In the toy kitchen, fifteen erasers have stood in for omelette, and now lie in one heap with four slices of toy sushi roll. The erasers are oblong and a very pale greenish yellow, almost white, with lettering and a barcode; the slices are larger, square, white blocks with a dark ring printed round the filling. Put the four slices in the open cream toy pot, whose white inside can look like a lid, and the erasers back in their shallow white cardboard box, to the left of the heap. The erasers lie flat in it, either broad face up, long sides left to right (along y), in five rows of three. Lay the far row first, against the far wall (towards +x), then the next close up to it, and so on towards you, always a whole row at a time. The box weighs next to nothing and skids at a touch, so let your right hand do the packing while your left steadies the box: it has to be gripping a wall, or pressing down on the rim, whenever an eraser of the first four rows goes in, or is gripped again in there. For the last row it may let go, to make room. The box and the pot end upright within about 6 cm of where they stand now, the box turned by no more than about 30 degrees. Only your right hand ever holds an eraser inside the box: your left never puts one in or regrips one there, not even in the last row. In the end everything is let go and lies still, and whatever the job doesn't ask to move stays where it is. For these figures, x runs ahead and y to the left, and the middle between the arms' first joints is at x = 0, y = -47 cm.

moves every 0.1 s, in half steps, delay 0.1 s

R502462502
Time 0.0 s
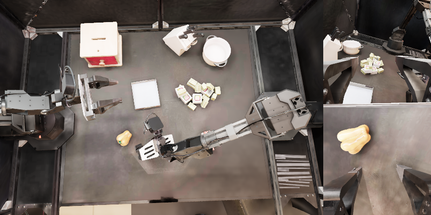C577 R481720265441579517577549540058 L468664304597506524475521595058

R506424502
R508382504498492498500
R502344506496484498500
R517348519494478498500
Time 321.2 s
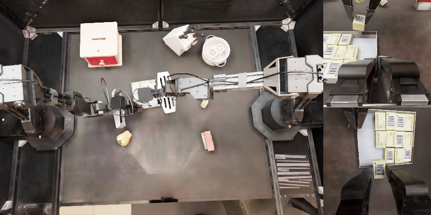C577 R496713313465593513482480596019 L481718302590542513485501599001

R474492501502502506490
R480490499
R486490497
R490488498
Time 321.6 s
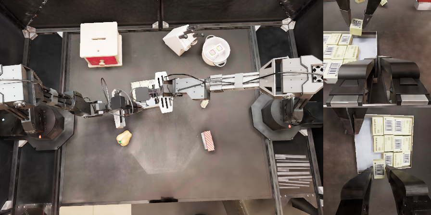C577 R494714313464592514484479596019 L481718302590542513485501599001

R490488498
R490488498
R490488498
R492488496
R494490498
R496492498
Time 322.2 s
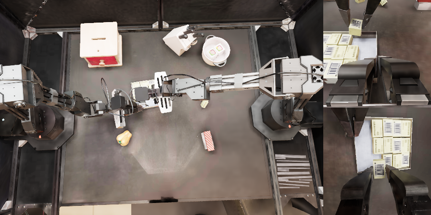C577 R493714313463592514484479596019 L481718302590542513485501599001

R496494498
R498494500
R500496500
hold
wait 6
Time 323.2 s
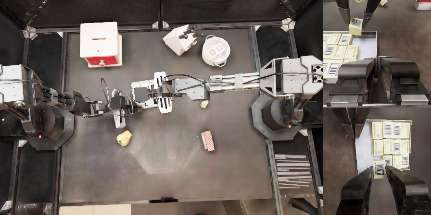C577 R493713313462592514484478596019 L481718302590542513485501599001

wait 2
R500512500500502496490
R496520500
R496524500
R496528500498500494490
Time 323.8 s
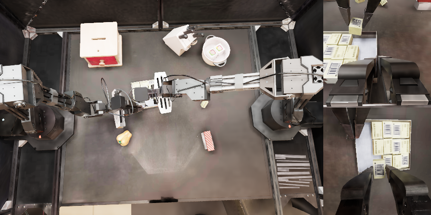C577 R493713313463592515485478596019 L481718302590542513485501599001

R496530502
R498532502498500494490
R498530504
R498528504500500494490
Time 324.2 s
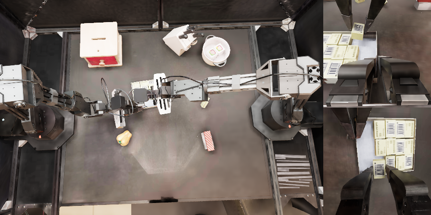C577 R493716312465592514484479597019 L481718302590542513485501599001

R498530504
R498526504
R498520504
R498516504
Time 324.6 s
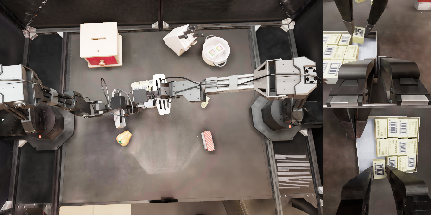C577 R493718312466593514484480597019 L481718302590542513485501599001

R498514504
R498514504
R500510504
R500506504
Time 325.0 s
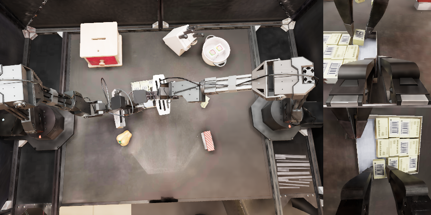C577 R493719312466593514484480597019 L481718302590542513485501599001

R500504502
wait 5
R498500506
R497500512500502500490
R497502516
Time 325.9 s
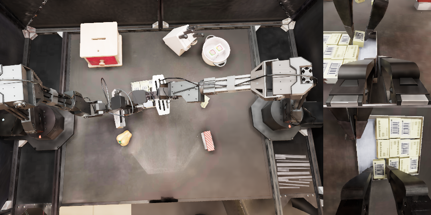C577 R492720313467593514483480596019 L481718302590542513485501599001

R499502516500504500490
R500500510
R502500504
hold
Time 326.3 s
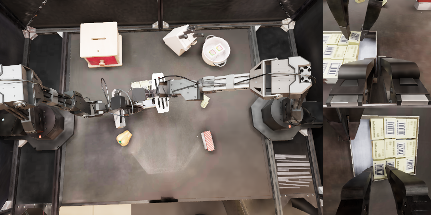C577 R492720315467593515484479597019 L481718302590542513485501599001

hold
R502500502500502500514
R502500502500502500508
hold
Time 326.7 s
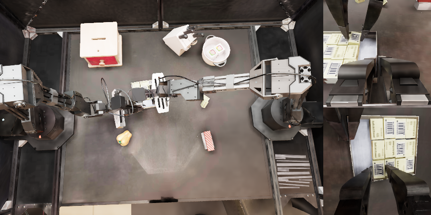C577 R492720315467593515485479597024 L481718302590542513485501599001

hold
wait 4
R502486500500500502500
R502472500500500504500
R514456503500500506500
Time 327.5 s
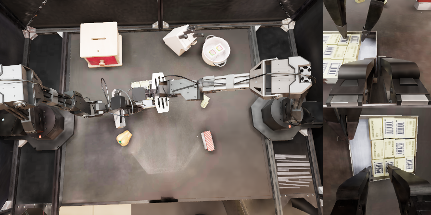C577 R492720315466593515485479597026 L481718302590542513485501599001

R528446503500502506500
R554460510498512504500
R571478513494522500500
R553490512494518500500
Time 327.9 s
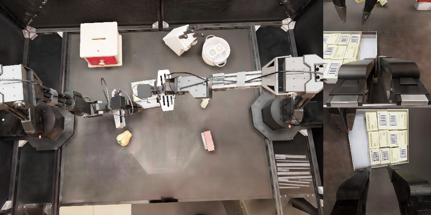C577 R498714316465592515491480598026 L481718302590542513485501599001

R555494512494520500500
R570496511492526500500
R562494511494522500500
R565496515494524502500
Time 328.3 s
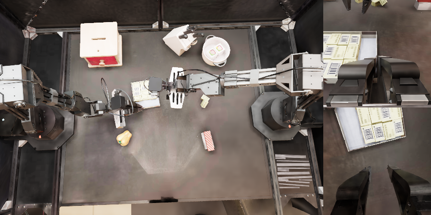C577 R509713318468593516505485599026 L481718302590542513485501599001

R573498515492526502500
R563498513494522502500
R565500515494524504500
R573502513492526504500
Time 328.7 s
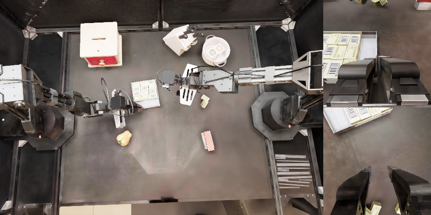C577 R520713321470594517520489597026 L481718302590542513485501599001

R563500513494522504500
R565502515494524504500
R573504513494526506500
R564504511494522506500
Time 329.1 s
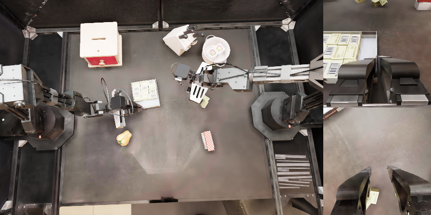C577 R531712323469593518536494593026 L481718302590542513485501599001

R565506513496524506500
R566508511496524506500
R566508511496522504500
R544508508498512502500
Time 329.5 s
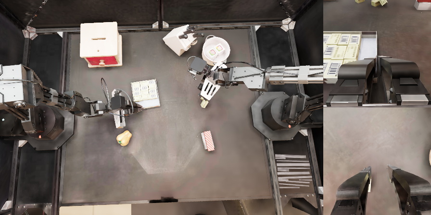C577 R542712325467592520550499587026 L481718302590542513485501599001

R536510504498510502500
R534510504498510502500
R534508504498510502500
R532508503498510500500
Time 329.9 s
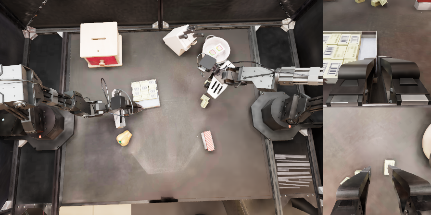C577 R548712327466592522556501583026 L481718302590542513485501599001

R528510503498508500500
R524510503498506500500
R524510503498506500500
R522510501498506500500
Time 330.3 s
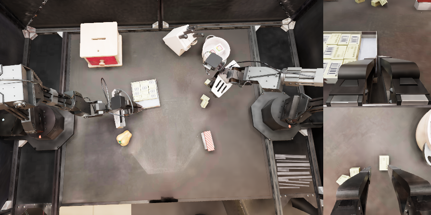C577 R552712328465591523560503580026 L481718302590542513485501599001

R522510501
R516510501
R510510498
R508512498
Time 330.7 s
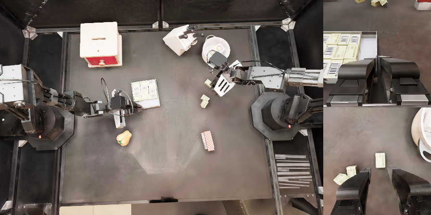C577 R554711328465591524563504578026 L481718302590542513485501599001

R506512496
R506510496
R506510496
R506510498
R504508498
R502506500
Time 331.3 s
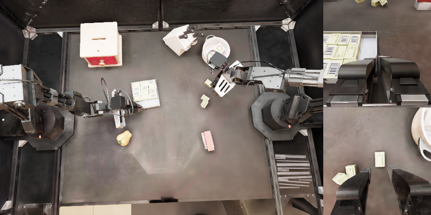C577 R554712328465591523562504578026 L481718302590542513485501599001

R502504500
hold
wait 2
R490522510498502492506 L498502500500500500514
R477542521495504484506 L500500500500500500514
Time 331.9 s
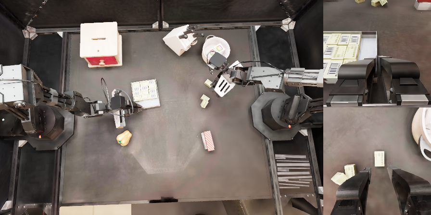C577 R555714328467592523562503578027 L481718302590542513485501599002

R475534521495502488500 L500500500500500500510
R481520513496502494500
R488510507498500496500 L490470500
R488506505 L482442499
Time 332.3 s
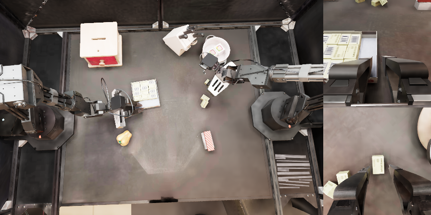C577 R554721330475595520563500577031 L481718302589543513485501599013

R490502504 L486446499
R490496504 L468454499
R490492504 L450454498
R490492504 L446454498
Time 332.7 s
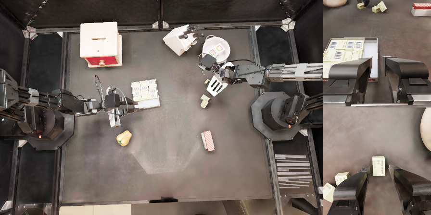C577 R553722330477595519563500578031 L477709302589543513485500599013

R490492504 L442458497
R490492504 L438464497
R494496502 L442466497
R496496502 L462478498
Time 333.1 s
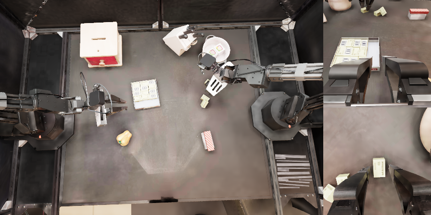C577 R553722330476595519563500577031 L466701301590542513485501599013

R498496502 L468484499
L470484499
L470486501
L476488501
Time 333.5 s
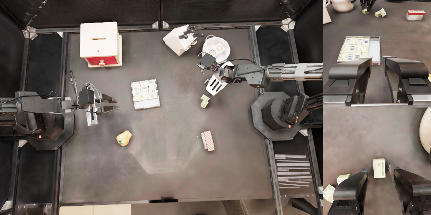C577 R552721330476595520563500577031 L460697301590542513485501599013

L482492499
L484494499
L486496499
L488494501
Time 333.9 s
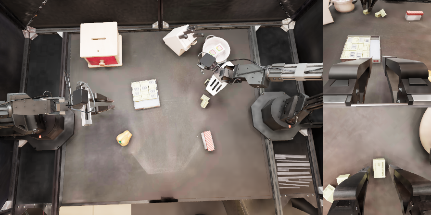C577 R552721330476595520563500577031 L456695301590542513485501599013

L486494501
L490496504
L494500504
hold
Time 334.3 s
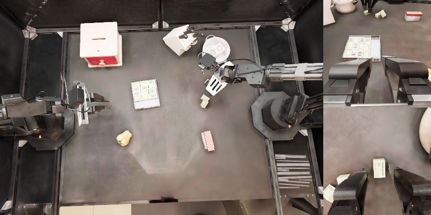C577 R552721330475595520563500577031 L454694301590541513485501599013

L500504502
hold
hold
hold
hold
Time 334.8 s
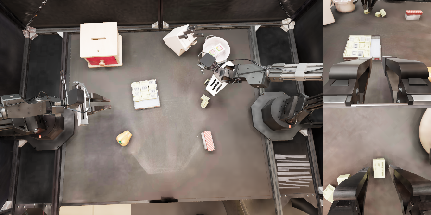C577 R552721330475595520563500577031 L454694301590542513485500599013

hold
L504498502
L504496500
L504496500
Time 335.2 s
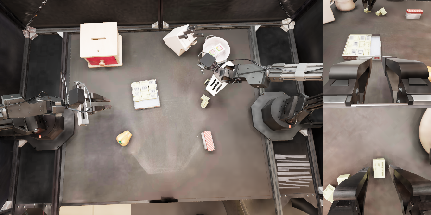C577 R552721330475595520563500578031 L453695301589543513485501599013

L504494500
L502496500
L502496498
hold
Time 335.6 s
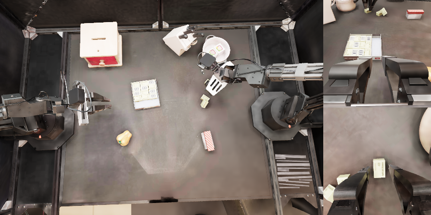C577 R552721330475595520563500578031 L454695301589543514485501599013

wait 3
R500504500
R500506498498500498500
R500506498
R500504500
